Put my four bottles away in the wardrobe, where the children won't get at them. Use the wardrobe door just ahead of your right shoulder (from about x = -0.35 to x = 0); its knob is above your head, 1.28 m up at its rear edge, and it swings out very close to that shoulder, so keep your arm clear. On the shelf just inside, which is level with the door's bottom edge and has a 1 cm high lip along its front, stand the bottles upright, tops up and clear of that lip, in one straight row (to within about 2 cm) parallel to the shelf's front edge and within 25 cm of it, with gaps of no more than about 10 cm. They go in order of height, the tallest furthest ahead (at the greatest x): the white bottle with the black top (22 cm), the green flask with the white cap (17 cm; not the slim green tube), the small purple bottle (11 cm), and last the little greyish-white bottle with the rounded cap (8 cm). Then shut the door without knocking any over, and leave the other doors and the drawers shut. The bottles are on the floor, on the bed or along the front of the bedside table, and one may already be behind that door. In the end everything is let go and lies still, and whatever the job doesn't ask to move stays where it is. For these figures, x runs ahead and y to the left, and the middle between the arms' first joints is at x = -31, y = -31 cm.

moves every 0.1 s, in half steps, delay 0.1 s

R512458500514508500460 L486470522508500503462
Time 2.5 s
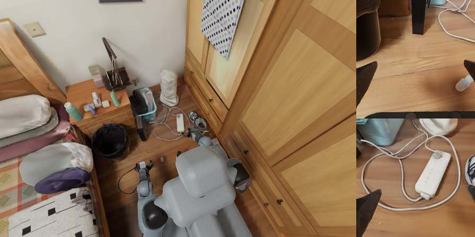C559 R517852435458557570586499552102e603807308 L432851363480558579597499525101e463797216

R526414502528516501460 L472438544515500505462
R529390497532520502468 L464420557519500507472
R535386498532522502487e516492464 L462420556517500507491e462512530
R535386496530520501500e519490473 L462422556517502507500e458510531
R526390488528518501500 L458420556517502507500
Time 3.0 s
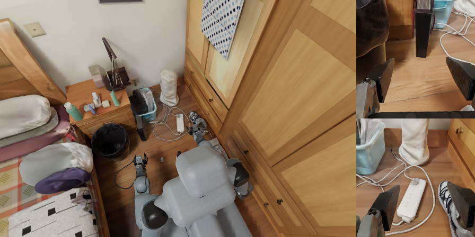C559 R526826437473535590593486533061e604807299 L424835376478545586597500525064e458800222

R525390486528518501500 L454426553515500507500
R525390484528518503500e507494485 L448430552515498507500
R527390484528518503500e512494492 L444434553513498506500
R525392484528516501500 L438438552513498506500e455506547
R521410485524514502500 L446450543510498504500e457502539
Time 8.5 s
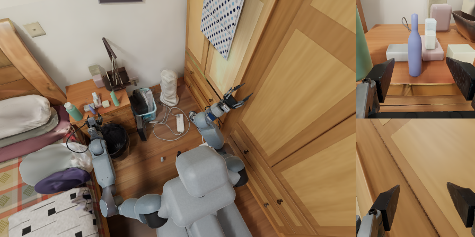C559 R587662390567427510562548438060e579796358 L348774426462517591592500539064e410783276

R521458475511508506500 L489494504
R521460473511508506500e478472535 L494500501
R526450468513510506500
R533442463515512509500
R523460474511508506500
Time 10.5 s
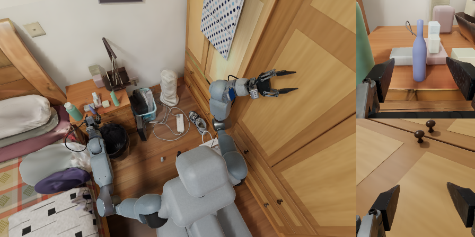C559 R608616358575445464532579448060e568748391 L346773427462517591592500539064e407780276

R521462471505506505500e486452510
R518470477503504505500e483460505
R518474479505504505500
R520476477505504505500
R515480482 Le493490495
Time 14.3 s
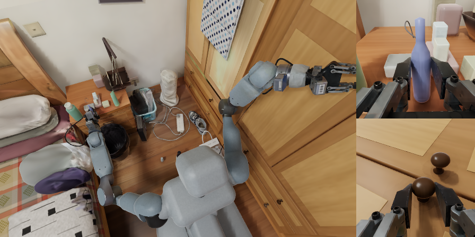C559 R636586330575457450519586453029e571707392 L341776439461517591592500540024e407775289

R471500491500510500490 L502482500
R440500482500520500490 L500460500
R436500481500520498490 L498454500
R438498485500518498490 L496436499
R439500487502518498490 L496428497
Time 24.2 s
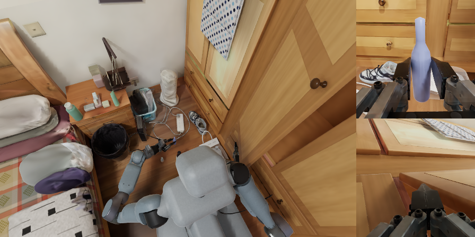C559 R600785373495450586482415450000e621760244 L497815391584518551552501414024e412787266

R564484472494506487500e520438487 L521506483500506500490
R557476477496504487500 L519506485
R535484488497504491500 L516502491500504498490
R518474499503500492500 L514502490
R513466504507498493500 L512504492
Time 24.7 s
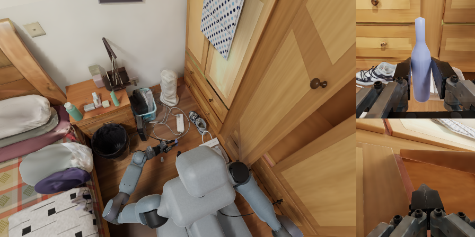C559 R613782368495454589473415454000e624748240 L500816389586517549549501413024e413788265

R513466504508498491500 L510504492498502500490
R511472504505500493500 L510504492
R510476504503500494500 L510504492
R508478503503500494500 L509502493498502500490
R505480505 L507504493
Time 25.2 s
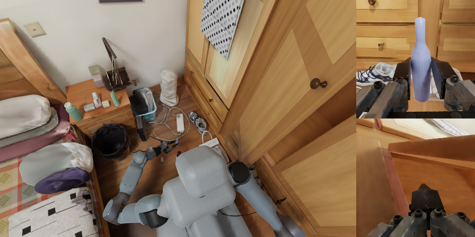C559 R615776368492451587469418451000e626745240 L501816388586517548548501413024e413788265

R505482505505498497500 L507502495500502498490
R506482503505498497500 L507502495
R508484503 L507504495
R506490503e493502495 L507504495
R501494504e492506497 L505502495
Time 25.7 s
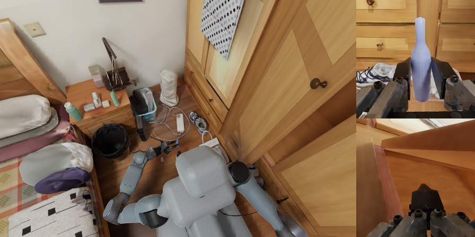C559 R616773368490450586468420449000e626744241 L502816387586517547548501412024e413788265

R501496504 L505502497
R501496504 L505502497
R501496504 L504500499
R499496504
hold
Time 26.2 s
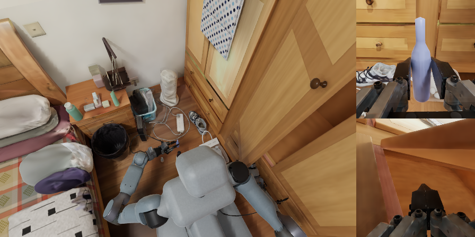C559 R616772368490450586468420449000e626745240 L502817387587517547548500412024e414788265

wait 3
R484490501506494501500
R467482504510488502500
R445488503507486505500
R429496498505486507500
R452502496501492506500
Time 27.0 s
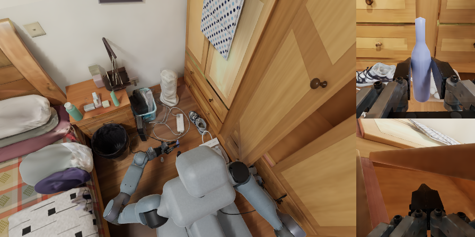C559 R607769369483444581474423442000e626747242 L503817387587517547548500412024e414788265

R454502498501492508500
R431500498500486512500e494518501
R425498497500484512500
R420498502498482514500
R427500514495484519500
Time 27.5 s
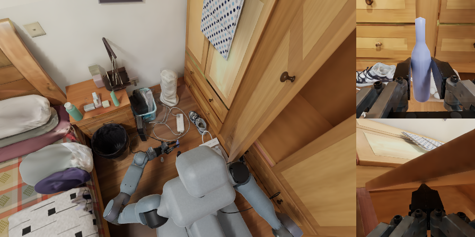C559 R595769369481443580483422440000e626751243 L503817387587517547548500412024e414788265

R426498516492484521500
R425498522492484521500
R423498525490482521500
R426498530490482521500
R431498535490484521500
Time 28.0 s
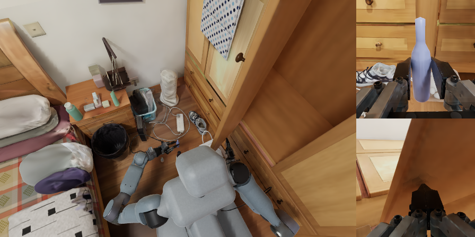C559 R578769376479446581504417445000e627757247 L503817387587517547548500412024e414788265

R436500542488486522500
R436500542488486522500
R445498537488488520500
R457498537489490518500e506534534
R469500529489490518500e507524528
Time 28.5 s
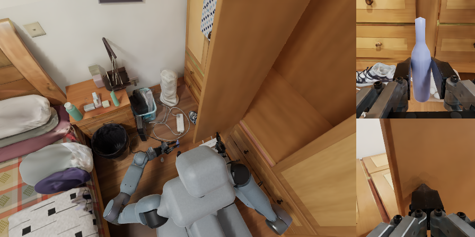C559 R564769388480451585525414456000e628767254 L503817387587517547548500412024e414788265

R472500522489490518500
R475526492482492519500
R474548465478490521500
R478554462477492518500
R475558469476490520540
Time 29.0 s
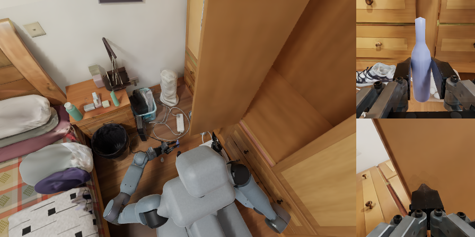C559 R558775386480460590541414471000e628769255 L503817387587517547548500412024e414788265

R466564474472488523540
R473546481479492515540
R469542489481492517537
R460554495474488524524
R449560499471486525513
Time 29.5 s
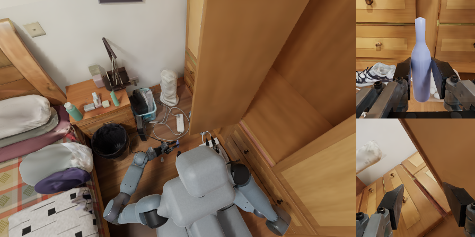C559 R551788383478476595557418493060e627768254 L503817387587517547548500412024e414788265

R447554501471486525500
R445550501471486525500e503518519
R443546500471484525500e504518521
R441542502471482525500
R441538500473484526500
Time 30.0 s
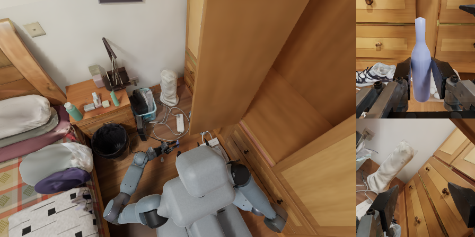C559 R540800384470494595572432518063e627771257 L503817387587517547548500412024e414788265

R440534498474484524500
R440536496472482523500
R440534494473482526500
R438534493474482524500
R437536489472482523500
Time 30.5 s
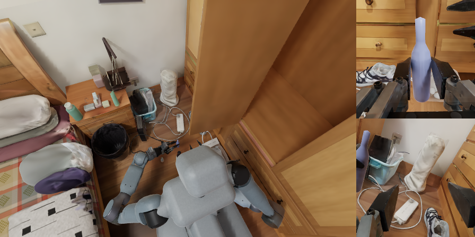C559 R526810384456509589579457543063e627776261 L503817387587517547548500412024e414788265

R437534487472482523500
R461520489483490513500
R467518490486490510500
R460524487482488513500
R461522489483488513500
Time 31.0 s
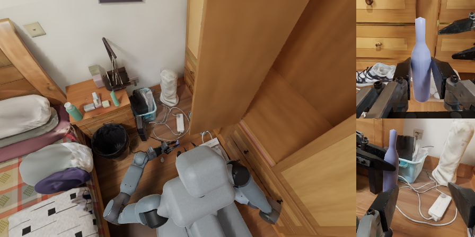C559 R514817382443519580578481560063e626781266 L503817387587517547548500412024e414788265

R475514490490494508500
R479512490493494507500
R476512488490494508500
R477512490491494507500
R478512488491494507500
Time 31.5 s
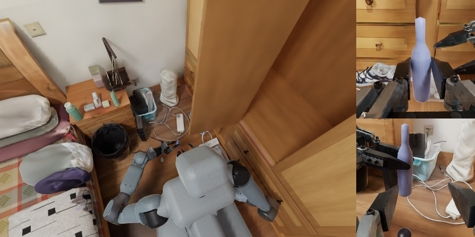C559 R510819381438521576576490564063e626783269 L503817387587517547548500412024e414788265

R480512488491494507500
R482512489491494507500
R481510491493494505500
R485510491495496503500
R489506492
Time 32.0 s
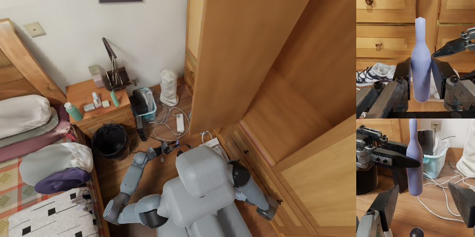C559 R506821380434522572573497568063e625784270 L503817387587517547548500412024e414788265

R491504492
R493502493
R493504491
R493504491
R493504491
R495502493
R498502498
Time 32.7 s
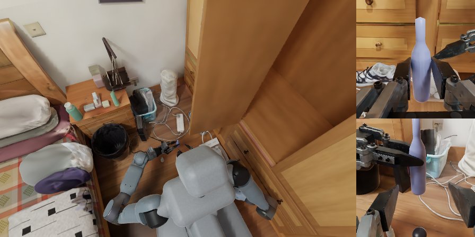C559 R505821380434522571573498568063e624786271 L503817387587517547548500412024e414788265

hold
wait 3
R477502514500500502500
R456506531497500504500
R460504534
R473502528
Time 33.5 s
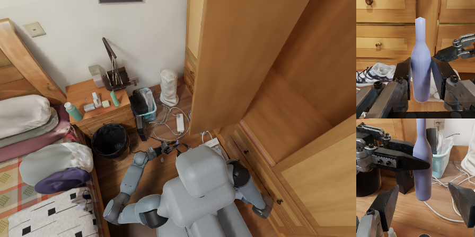C559 R500823383433522571573500568063e621789273 L503817387587517547548500412024e414788265

R487502514502500500460
R495500505502500500460
R498500500500500500460
R500498502500500500466
R498498500500500500477
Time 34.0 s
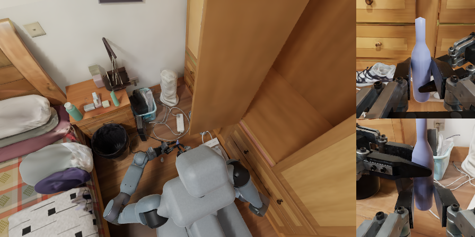C559 R498823386434522571573500568024e618793275 L503817387587517547548500412024e414788265

R498498500500500500477
R498498500500500500477
L498500500500502500521
L498500498500502500521
L487498492500500500518
L476496488500498500505
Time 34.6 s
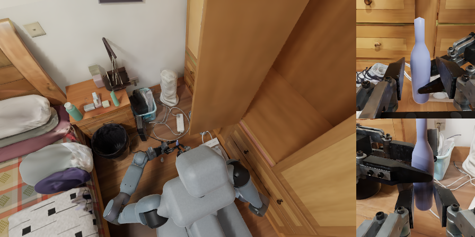C559 R497823385433522571573500568024e618792274 L502816386587516546547500412043e413787264

R530490501504510499490 L451492489500494502500
R559478502510518500490 L436488493500490502500
R571478500510522500490 L430486496500488500500
R576478505509524497490 L432486506500484500500
R577476503509522497490 L432486517500480502500
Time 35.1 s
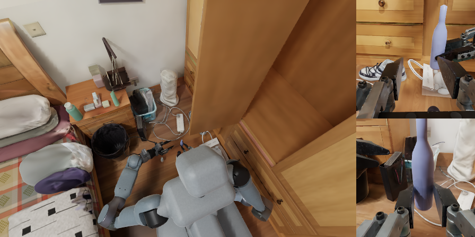C559 R509818385444517581582496558024e620787268 L488813385582516554555500417043e409783257

R575474503511522498490e517464471 L434484519500480502500
R577476503511522498490e517466474 L435484521500480502500
R573474500511520498490 L433484523500480502500
R575476503509520497490 L435484523500480502500
R575474503509522497490 L433484523500478502540
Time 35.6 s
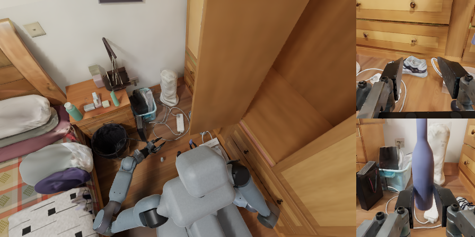C559 R524812385458510590590491543024e623779260 L473809391572517567568501427043e406779252

R577472503511522498490 L433484523500478502540
R573472502511520498490e511470484 L435484523500480502540e501496482
R575472503509520497490e514472488 L435484523500480502528e503500484
R573468502509520497490 L433482525502478502516
R571468502509520497490 L435482523502478502507
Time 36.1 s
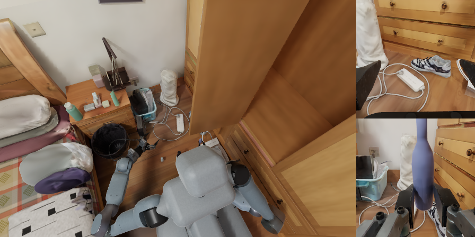C559 R543803385477502597596487523024e624772254 L455804398555518581582502443100e406777247

R572468504511520498490 L435482523500478502500
R574466505511522496490e509480493 L435482523500478500500
R572466504509522495490e514482500 L435480523500480500500
R564464505509518497490 L433482521500480502500
R568462508511518498490 L431480523502478502500
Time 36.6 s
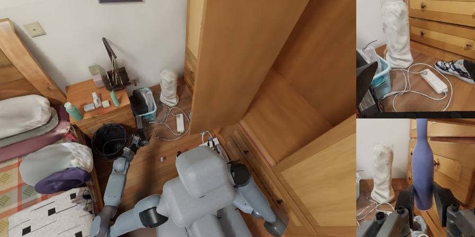C559 R560795386494495600599485505024e625767251 L438800404538518591592503460100e405776246

R570460508511520498490 L433480521502478502500
R569460510509520497490 L436482519500478500500
R569458510511520498490e511496506 L434478519500478500500
R567458510511522498490e514498513 L436478519502478500500
R563458511508520499490 L435476521502478500500
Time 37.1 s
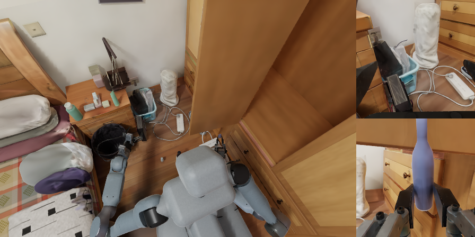C559 R576786388512487598598485486024e624766249 L421795409519517597598504480100e406776246

R565454513510520500490 L435476521502478500500
R567454512511520498490 L433474521502478500500
R565456511509520497490e507504509 L434478517502478500500
R567452512508520499490e511506516 L434476517502478500500e512520514
R565450513510520500490 L434478515502480500500e513522518
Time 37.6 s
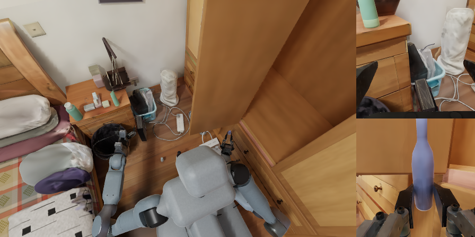C559 R592776391529481594594487469024e624767250 L405790414499517599600504500100e407779249

R545464510508514499490 L456482511502486500500
R547466508506514499490 L450482510500484500500
R561462509506520499490e507512516 L439478514502480500500
R567452510508522499490e506518521 L430472516504476501500
R565454511508520499490 L429476514502476500500
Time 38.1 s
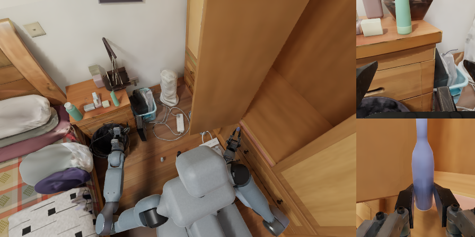C559 R604769393541477588589489455024e624770253 L393786417485515598599504515100e409782253

R569456510508522501490 L429474512502476500500
R570458508506522501490 L429472510502476500500
R572460506506522503490 L431472510502478500500
R576464505506522503490 L429472510502476500500
R575466503504522503490 L428472508502476498500
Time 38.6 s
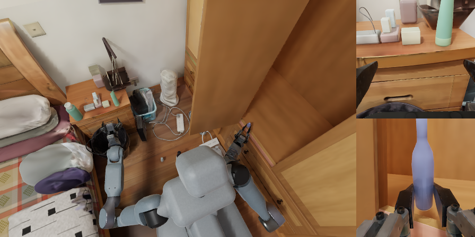C559 R620761395557476578580493440024e622776257 L376780419464514592593503536100e411785261

R575472499501524504490 L432472508500476498500
R578474497501524506490 L428470506500474498500
R578474497503522507490 L432470506502476500500
R579478491501524508490 L430472506502476500500
R580488485498524512490 L428472504500474498500
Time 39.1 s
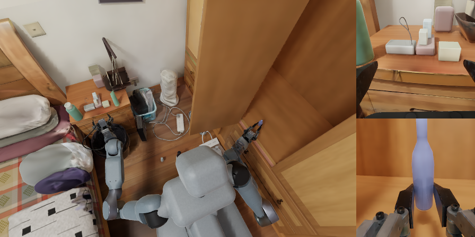C559 R640757396574482565566497425024e618785263 L357773420443514581582502557100e413787273

R578488485498522512490 L432472504500474498500
R576490481496522511490 L437472501502478498500
R577496475496522513490e467538529 L443476500500480498500
R575498475496522513490e466540531 L445478499500480498500
R574502470495522515490 L453478500500482498500e492478537
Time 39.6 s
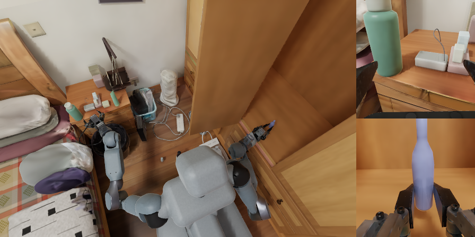C559 R658759392586497552552500414024e613793269 L343767421428514568569500572100e414785285

R575506466495522517490 L454480498500482498500e488476532
R569506467495522515490 L458480499500486500500
R560510468495520515490 L466484498500488500500
R550514472494516513490 L474490498498490498500
R543512473494516511490e506506525 L480492501498492498500
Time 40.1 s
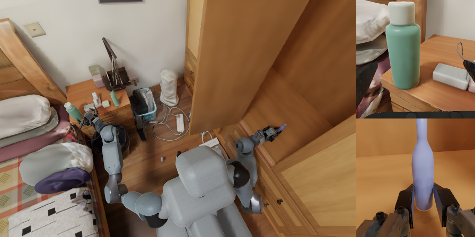C559 R672763385592513538538500408024e609799278 L334763420421516559559500580100e413781292

R537512476496514510490e513502520 L480490499500494500500
R527502484499508504490 L484494497500496500500e487484504
R518508487499508504490 L484494497500494500500e487482506
R512512490497508504490 L482490497498494500500
R511514494498506502490e505498505 L484492499500494500500
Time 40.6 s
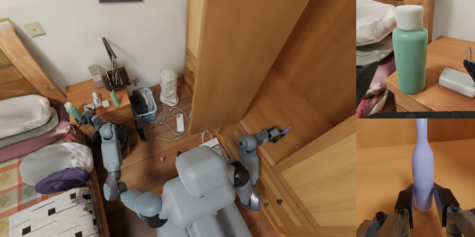C559 R677766382593520530531500405024e609801282 L331761419418516555555500583100e412779295

R509514497500504502490e508496499 L486494500500494500500
R507516497498504502490 L488496500
R505514497498504502490 L486494498500496498500e489484506
R504512499498504502490 L486494498500494500500e489482506
R502508498 L488492498
